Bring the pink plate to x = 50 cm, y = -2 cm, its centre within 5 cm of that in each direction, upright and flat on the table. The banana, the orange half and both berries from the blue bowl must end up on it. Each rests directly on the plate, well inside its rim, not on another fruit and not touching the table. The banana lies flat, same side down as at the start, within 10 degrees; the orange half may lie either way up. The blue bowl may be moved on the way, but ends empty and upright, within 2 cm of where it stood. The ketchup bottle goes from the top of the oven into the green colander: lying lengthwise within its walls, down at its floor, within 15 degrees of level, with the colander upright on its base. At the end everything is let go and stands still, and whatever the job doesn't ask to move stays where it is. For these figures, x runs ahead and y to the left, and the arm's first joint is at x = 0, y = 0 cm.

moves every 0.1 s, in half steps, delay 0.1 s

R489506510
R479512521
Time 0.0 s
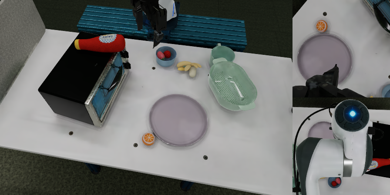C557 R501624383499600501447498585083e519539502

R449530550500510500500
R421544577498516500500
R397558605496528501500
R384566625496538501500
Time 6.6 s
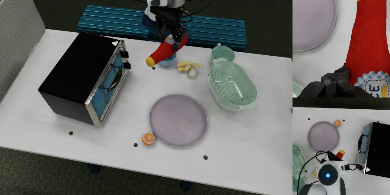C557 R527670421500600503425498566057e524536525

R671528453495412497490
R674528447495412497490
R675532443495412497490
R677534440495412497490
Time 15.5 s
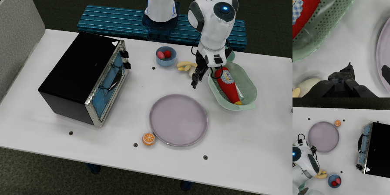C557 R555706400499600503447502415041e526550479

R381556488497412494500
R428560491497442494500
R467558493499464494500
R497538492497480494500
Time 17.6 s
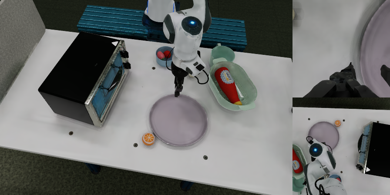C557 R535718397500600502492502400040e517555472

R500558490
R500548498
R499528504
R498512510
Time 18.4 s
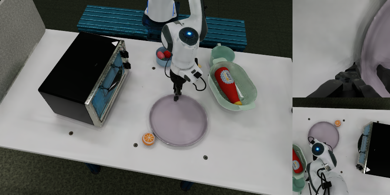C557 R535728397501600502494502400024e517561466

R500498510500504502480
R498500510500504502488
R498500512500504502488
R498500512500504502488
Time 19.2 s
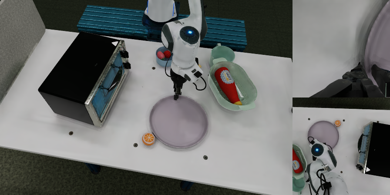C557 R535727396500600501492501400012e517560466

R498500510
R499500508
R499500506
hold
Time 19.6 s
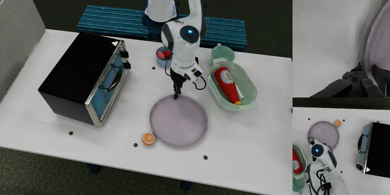C557 R535727397500600501491501400012e517560466

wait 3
R498492500
R498484500
R492482511
R485482523
R468480543
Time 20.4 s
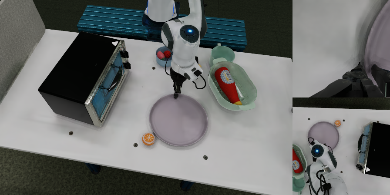C557 R535727399500600501492501400012e517559467

R455478562
R444478571
R439480574
R434482569
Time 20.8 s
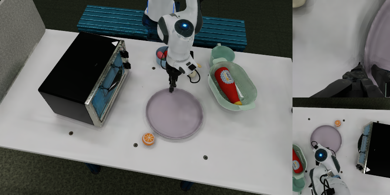C557 R529726408499600504490504401012e515556471

R429484564495498497490
R423486554495498497490
R416488547494498499490
R411490540494498499490
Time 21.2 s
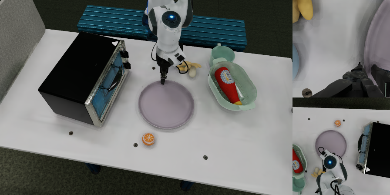C557 R519726420500600505490505401012e512552477

R410492534494496499490
R411492526494496499490
R412494520494498499490
R429494509494498499490
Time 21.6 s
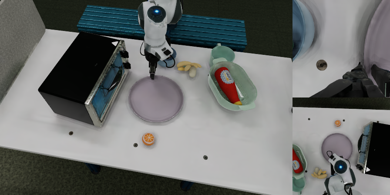C557 R506726428500600505491505401012e507550481

R445496500494498499490
R468494489492498499490
R481494483492498499490
R489496479494498499490
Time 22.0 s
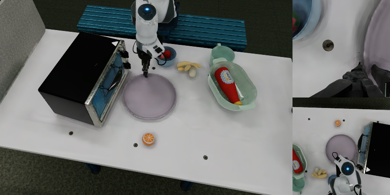C557 R500726431500600505490505401012e504550482

R489498479494498499490
R489498479494498499490
R489498479494498499490
R489498479494498499490
R489498479494498499490
R491498479494498501490
R493500481
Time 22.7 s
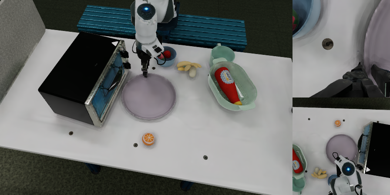C557 R499726431500600504491504401011e504550482

R498500484
R500500488
R503502491
R503502493
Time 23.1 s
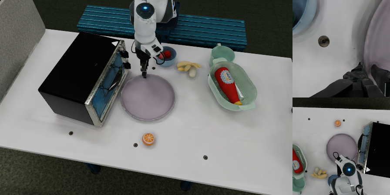C557 R498726430500600502491502400011e504550482

R503502495
R503502495
R502502498
hold
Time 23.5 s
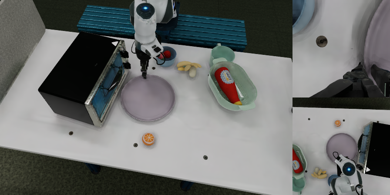C557 R498726429500600502492502400011e504550482

R502502502
R501502504
R501502504
R501502504
R501502504
R501502504
R501502504
R501502504500500500527
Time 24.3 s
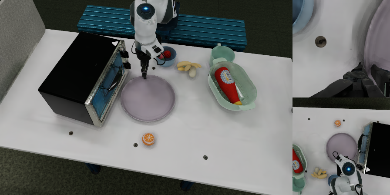C557 R498726428500600502492502400011e504550482

R501502504500500500527
R501500504500500500527
R500496500500500500518
R499492494498500500510
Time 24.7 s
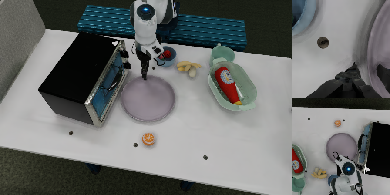C557 R498727430500600503491503400032e504551481

R499492494
R499492494
R499492494
R499492496
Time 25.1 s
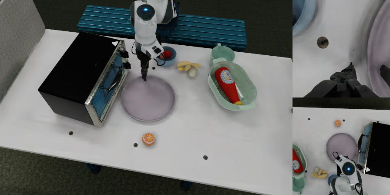C557 R498727429500600502491502400038e504551481

R500494498
R500494500
hold
R503498504
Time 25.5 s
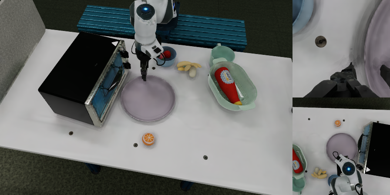C557 R498726428500600502491502400038e504550481

R503486504
R503474506
R514450510
R525430516
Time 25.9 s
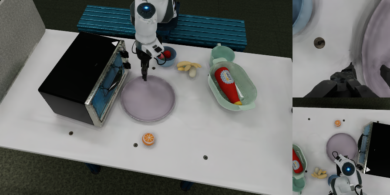C557 R499725427500600500492500400038e505549483

R566428534506508501540
R602432547509514503540
R635450560509522505540
R652466566509528507533
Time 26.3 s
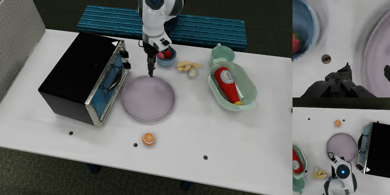C557 R507717428501600501488501401049e510544490

R658480567511532506525
R656488565511534506516
R640496557511530504508
R627502551509526505500
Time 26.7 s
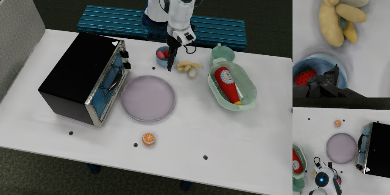C557 R534713437498600504473504404082e522541497

R591510539509518503500
R563516529506512501500
R533516517506508501500
R516514512506504499500
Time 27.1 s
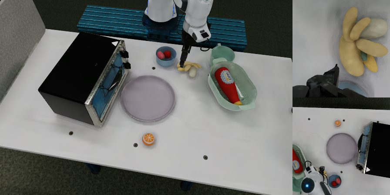C557 R548713442497600506465504406082e526541497

R507512507506502499500
R507510505
R507510503
R507510503
R506508501
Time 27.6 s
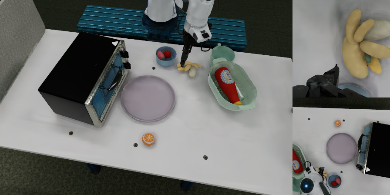C557 R549714443497600507464505407082e526541496

R504506499
hold
hold
hold
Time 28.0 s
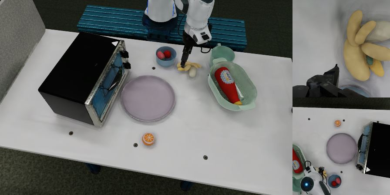C557 R550715444498600508464507407082e526542494

hold
hold
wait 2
R496514499500496500500
R493528497500492500500
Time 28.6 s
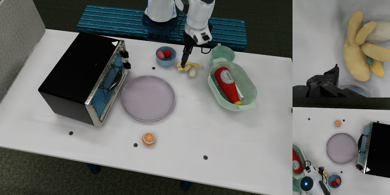C557 R550715443497600509464507407082e525542493

R497554496500494500500
R505578495
R514576498499500494500
R519566503501500492500
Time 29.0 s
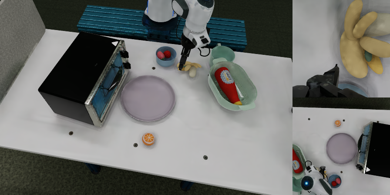C557 R547721444494599508468506406082e524545488

R519544505501500492500
R517524503499500492500
R516510498497502494460
R516504496495502495460
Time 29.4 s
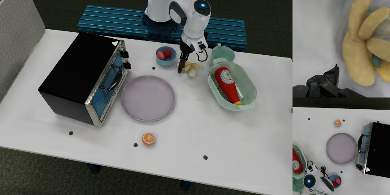C557 R547728445495599510468508406082e524549480

R515500494495500495460
R515500494495500495460
R516500496495500495460
R515500494495500495460
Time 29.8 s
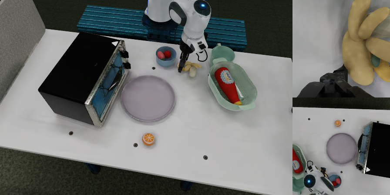C557 R547728445495599510468508406059e524549480

R512502498497500494460
R507502503497500496460
R503502506
R501502504
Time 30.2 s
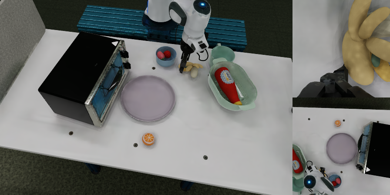C557 R549728444497600508468507405058e524549480

hold
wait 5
R500486500
R500474500
R480442489
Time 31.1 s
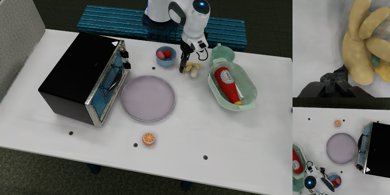C557 R549728445497600508468507405059e523549480

R456414476
R406404452501492504490
R367406436501484506490
R345426429501480506490
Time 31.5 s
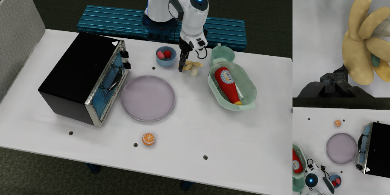C557 R544720439499600507469506405059e521545487

R342444423503478504490
R348462420504476499490
R349476416506476499490
R351492412506474499490
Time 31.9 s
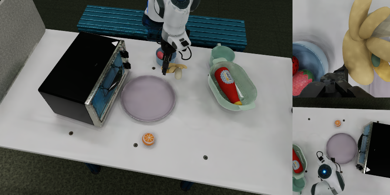C557 R524713428496600505476504403058e517542493

R354508407508474499490
R366540407508476497490
R376566406508480497490
R414582430508486497490
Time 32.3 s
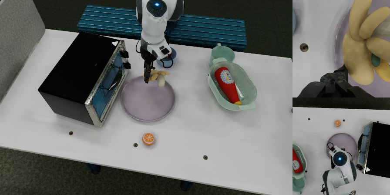C557 R501711415494600504487503401058e509546488

R450588453508490497490
R480572475506492497490
R496550484504494497490
R500524490
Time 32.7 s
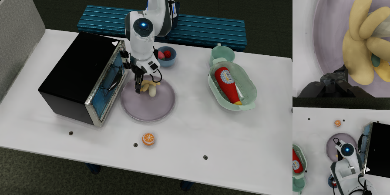C557 R490724409495600508491507401058e500556475

R501506492
R501496492
R501496494
R501496494498498498521
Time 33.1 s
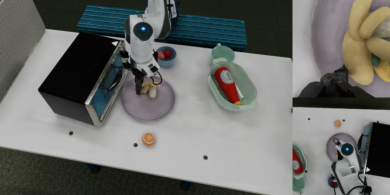C557 R490727409495600508493508401058e499558473

R501496494498498498521
R501496494498498498521
R501496496498498500515
R500496498500498500507
